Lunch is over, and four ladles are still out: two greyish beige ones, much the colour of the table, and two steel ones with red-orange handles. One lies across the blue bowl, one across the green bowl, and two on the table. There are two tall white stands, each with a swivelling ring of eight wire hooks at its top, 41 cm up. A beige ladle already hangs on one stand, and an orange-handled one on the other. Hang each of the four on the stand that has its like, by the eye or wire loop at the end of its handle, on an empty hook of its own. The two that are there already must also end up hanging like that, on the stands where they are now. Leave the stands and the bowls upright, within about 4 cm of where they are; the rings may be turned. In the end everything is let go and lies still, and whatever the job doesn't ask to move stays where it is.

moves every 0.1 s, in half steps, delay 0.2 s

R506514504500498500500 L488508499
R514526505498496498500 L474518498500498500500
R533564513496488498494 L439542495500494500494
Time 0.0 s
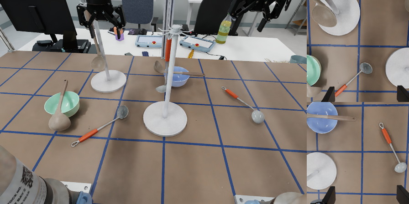C545 R579554388497600504600503496088 L459563389500600502600500498088

R552598520494484496494 L407562491502490500494
R572636528490476495487 L373586488502486500487
R587664535488472495487 L346604484502482500487
R597684538487468493484 L328616484502482500485
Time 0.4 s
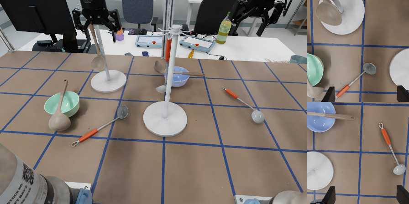C545 R583562390498600502600502501085 L451568389500600502600500501084

R602696540485466493487 L318624480502480500487
R606702540486466495485 L312628481502480500486
R606704540486466495488 L310630479500480500488
R606700540486466495486 L314628479500480500487
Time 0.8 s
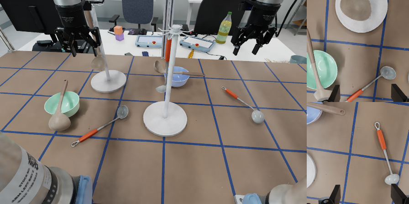C545 R595584395501600496599500514071 L430582387500600502600500509071

R603696538486466495488 L318624480500480500489
R591672533486470497488 L338612483500482500490
R578652528488474497491 L358598483502484500491
R562618521490480499493 L391576487502488500493
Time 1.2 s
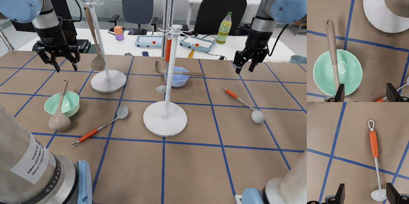C545 R607607399504599490596499528060 L408597385499600502599500517059

R547592516492484499495 L415558489502492500495
R531560512496490498500 L445538492
R521538506498494500500 L466524497
R512520505 L482514497
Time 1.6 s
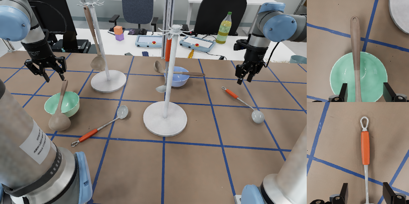C545 R614621402505599487593500536054 L395606384499600503598500522053

R506510502 L492508499
R504506500 L496504500
R502504500
hold
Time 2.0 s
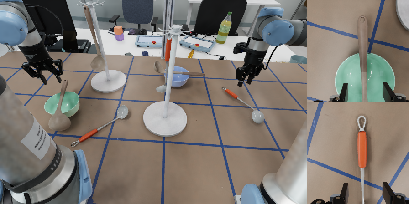C545 R616623403505599487593500537053 L393608383499600503598500522053

hold
hold
hold
hold
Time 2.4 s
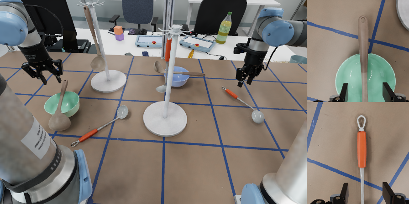C545 R616624403505599487593500537053 L393608383499600503598500522053

R496512506
R493524513
R486556529
R479584544
R478602550
R476614552
R483604537
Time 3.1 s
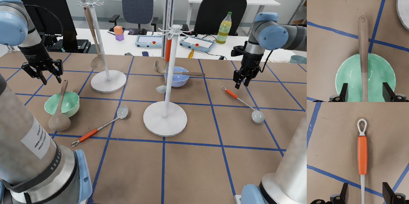C545 R614631406505599486593500537053 L393608383499600503598500522053

R490592523
R495570510
R498550504
R498532500500500500460
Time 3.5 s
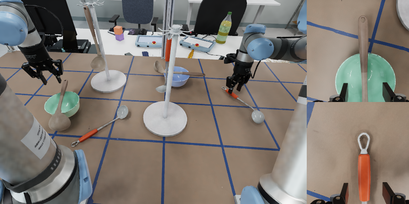C545 R613643410505599487593500537053 L393608383499600503598500522053

R498516500500500500460
R498508500500500500460
hold
R498502500500500500460
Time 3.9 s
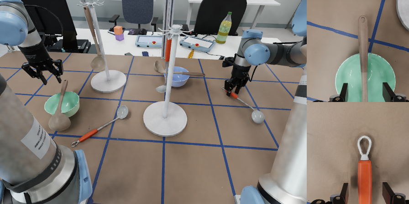C545 R613647410505599487593500537042 L393608383499600503598500522053

R498500500500500500473
R500500500500500500486
R500500500498500500486
R500500498498500500486
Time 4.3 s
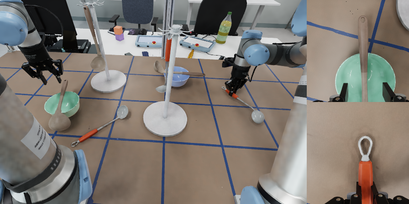C545 R613647410505599487593500537015 L393608383499600503598500522052

R500484498
R500468498
R498424496502500500490
R494380496
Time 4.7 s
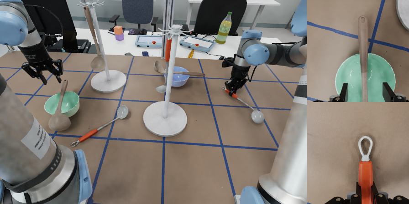C545 R612647410505599485593501537015 L393608383499600503598500522052

R472346476516500503490
R450324456525500506490
R418330424539502513490
R392344400549502516490
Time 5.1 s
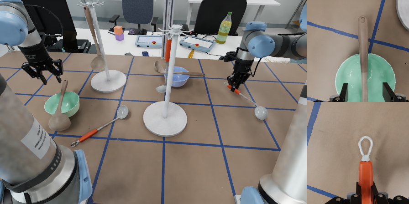C545 R610633408504599489593500537015 L393608383499600503598500522052

R370360382560502519490
R359372371564502521490
R353380365566502523490
R350382362568502525490
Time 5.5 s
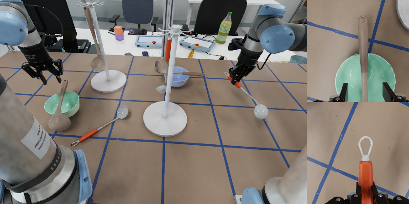C545 R599616398498600506593499536015 L393608383499600503598500522052

R348384360568502525490
R348386360568502525490
R348386358568502525490
R348386358568502525490
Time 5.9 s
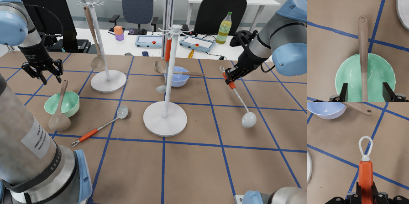C545 R579600380488592537594498535015 L393608383499600503598500522052

R348386358568502525490
R348386356568502527490
R348384358568502527490
R348382358570502526490
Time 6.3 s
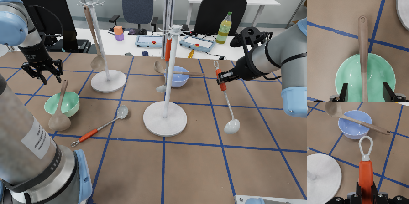C545 R560587363480577561594498533015 L393608383499600503598500522052

R347380372570502528490
R346378384572502528490
R362386425567500529490
R375398462562500527490
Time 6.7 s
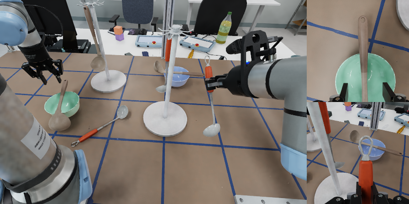C545 R544575349475557578595498532015 L393608383499600503598500522052

R407424491546500520490
R435446513533500515490
R461466517521500510490
R479480514512500505490
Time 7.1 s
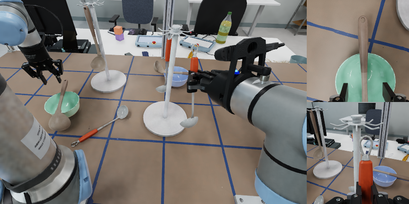C545 R528563343470533589595499532015 L393608383499600503598500522052

R491488509506500504490
R496492504
R498494502
R500496502
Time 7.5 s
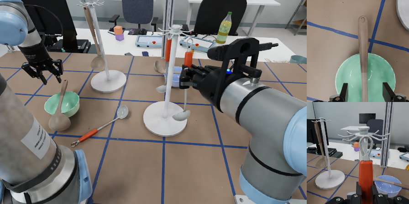C545 R525560345469526591595500532015 L393608383499600503598500522052

R500496502
hold
hold
hold
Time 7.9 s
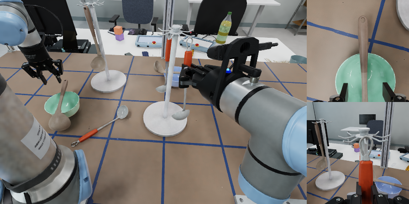C545 R524560345469526591595501532015 L393608383499600503598500522052

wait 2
R501504510502500500490
R499506518506500502490
R496508528508500501490
R493512533508500501490
R491512535508500501490
R489512533506500502490
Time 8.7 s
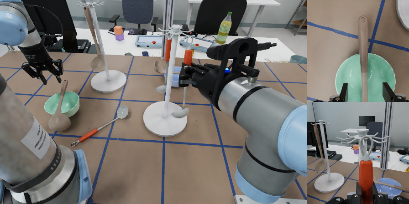C545 R525560347469524592595500532015 L393608384499600503598500522052

R489512533506500502490
R488512531506498504490
R489512533508498503490
R489514533510498503490
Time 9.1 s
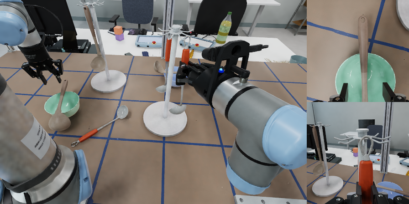C545 R523562352469520593595500532015 L393608384499600503598500522052

R487514533514500505490
R487516533516500505490
R486516531519500507490
R488516531519500507490
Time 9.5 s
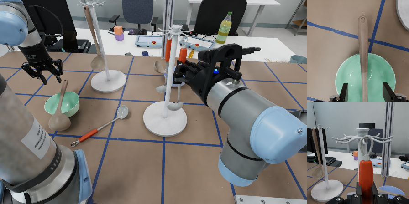C545 R522563356468515594595500532015 L393608384499600503598500522052

R492512523514500505490
R495508514510500503490
R496506506506500502490
R498504502
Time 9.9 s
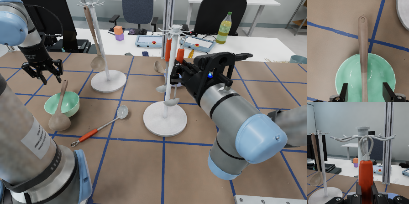C545 R521565359468508594595500532015 L393608384499600503598500522052

hold
hold
hold
hold
